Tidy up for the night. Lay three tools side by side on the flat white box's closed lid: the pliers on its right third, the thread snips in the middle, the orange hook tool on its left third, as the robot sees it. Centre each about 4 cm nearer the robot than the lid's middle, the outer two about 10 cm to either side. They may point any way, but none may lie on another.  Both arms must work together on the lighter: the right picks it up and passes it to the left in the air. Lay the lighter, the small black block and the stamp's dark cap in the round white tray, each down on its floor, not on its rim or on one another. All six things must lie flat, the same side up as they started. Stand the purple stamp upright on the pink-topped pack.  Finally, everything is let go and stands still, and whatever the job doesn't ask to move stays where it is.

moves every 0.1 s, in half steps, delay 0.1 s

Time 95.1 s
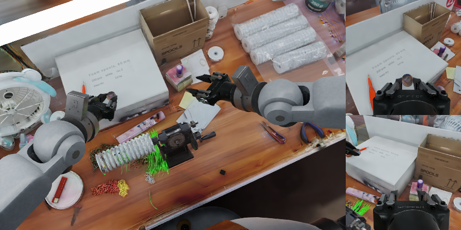C570 R510719351441565549563499577046e641639302 L453718342521570568596498472025e387641219

R564522484498510499500 L460498448503502499490
R567526481497512497500 L456500448
R567524481497512497500 L457504445
R567522481499510497500 L457500445
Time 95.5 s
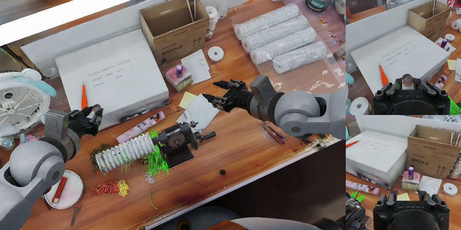C570 R523723348446565553569499572047e647635294 L444717332522569569596498471025e385636205

R569524484499510497500 L456502447
R567524481496512499500 L459508445503500499490
R569524482496512499500 L462514442
R567524481499510497500 L463518441
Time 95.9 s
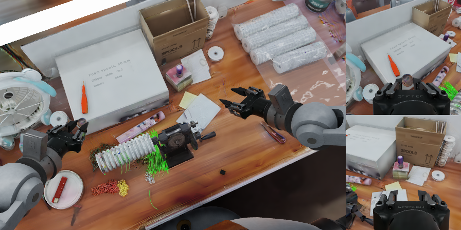C570 R536727346450566556575499567047e652630286 L434717321522568570596499471025e386632190

R569524482499510497500 L468520445
R569524482496512499500 L469528441
R569524484497512497500 L472534440
R567524483499512497500 L478538442
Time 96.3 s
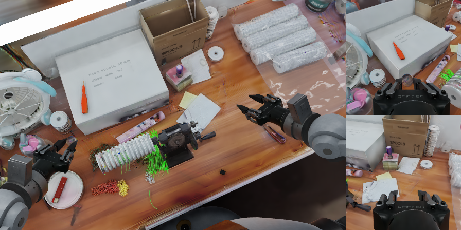C570 R550731342455567559580499561047e655624279 L427721309522568570596499471025e388628179

R571526483498512499500 L479544443
R573528483497512497500 L479548443496500500490
R575526484497512497500 L482550446
R572524485497510497500e498468493 L488552448
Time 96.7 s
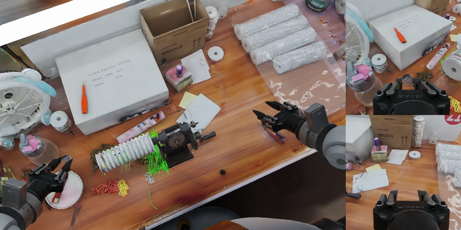C570 R563735339460568562584500554047e656619274 L423729298522569569596499471025e390625173

R573526483497510497500e497470497 L491556445
R570524485499512497500 L491558447496500500490
R573526483499512497500 L492560450
R573526483497512497500 L490558453
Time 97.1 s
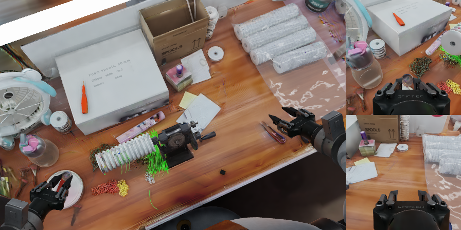C570 R576739336466568564588500547047e656614272 L421740288522569569596498471025e391624172

R573526483497512497500 L496564471
R573524483497512497500 L499566487497500501490
R573526483497510497500 L500564494
R572524485498510499500 L498548495
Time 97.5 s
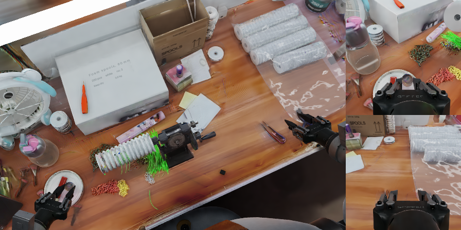C570 R588743334471570566591500541047e656611271 L421750284522570568596498471025e389626176

R575524484498512499500 L499536497
R576524482497512497500 L500518500497502501514
R571524483497512497500 L501508496498502499512
R545516490499506497500 L500502500500502500509
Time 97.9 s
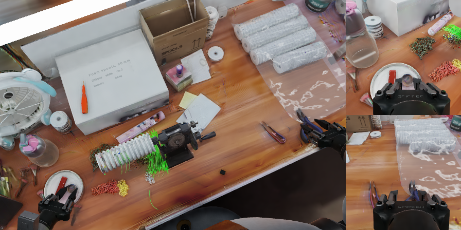C570 R603747331477570567595500532047e656609271 L420758283522571567596498471030e388629180

R519508495 L498486495
L500468489
L499460491
L504464495
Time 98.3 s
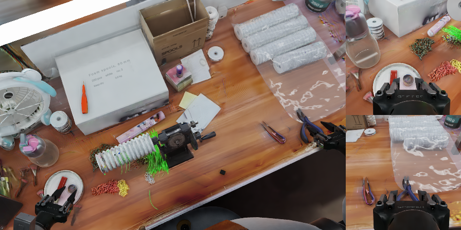C570 R607748330478571567595499531047e656609271 L419754282521571567596498471035e389627177

L502472494
L501478496
L501482496
L503484499
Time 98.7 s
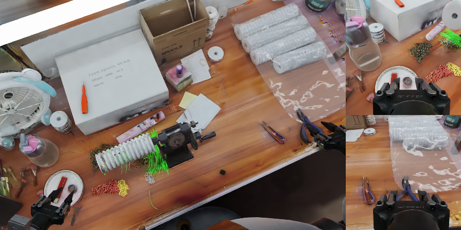C570 R607749330479571567595499531047e656609271 L419749280522571567596498471035e391624172

L503488499
L503488499
L501488498
L501488498
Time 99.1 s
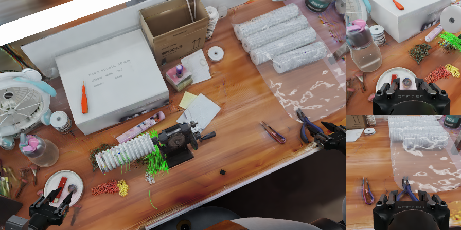C570 R608749330479571567595499531047e656609271 L419746280522571567596498471035e392622170

L501492498
hold
hold
hold
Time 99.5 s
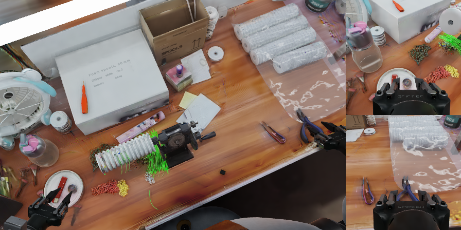C570 R608749330479571567595499531047e656610271 L419745280522571567596498471035e392622169

R492522520
R484542541
R484532541
R491528529
R496538520
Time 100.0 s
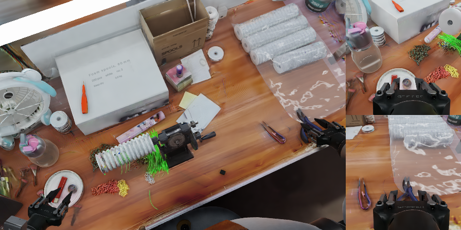C570 R605755335478571567595499531047e655616275 L419745280522571567596498471035e392622169

R495526513500502500460
R499510504500502500460
R499500502500500500464
R498502499500500500477
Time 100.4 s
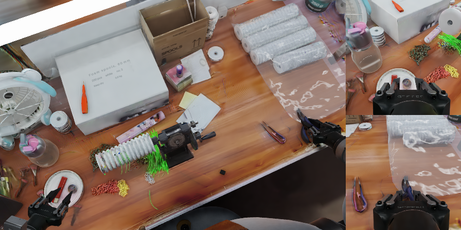C570 R605759337479571568595499530024e655620278 L419745280522571567596498471035e392622169

R498502499500500500477
R498502499498500499477
R498480499
R498458499
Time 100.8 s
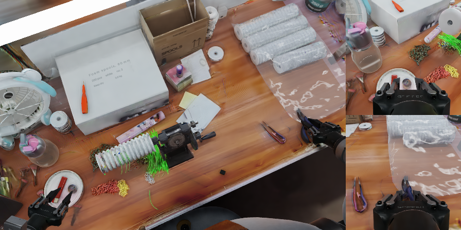C570 R605759337479571567595499531024e655619277 L419745280522571567596498471035e392622169

R499434504
R497426507
R497452507
R495480507
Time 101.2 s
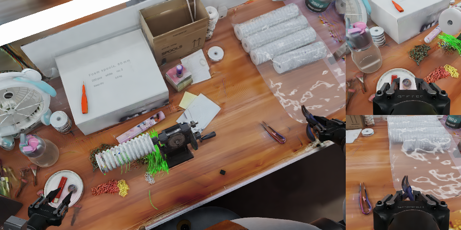C570 R606749336479572566595499531023e656611271 L419745280522571567596498471035e392622169

R496494505
R498494506
R498494506
R498494506
R499496504
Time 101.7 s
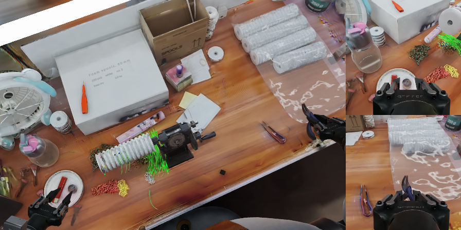C570 R605747336479572567595499531023e656609270 L419745280522571567596498471035e392622169

hold
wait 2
R471490504502498501490
R442482505
R429480507501496503490
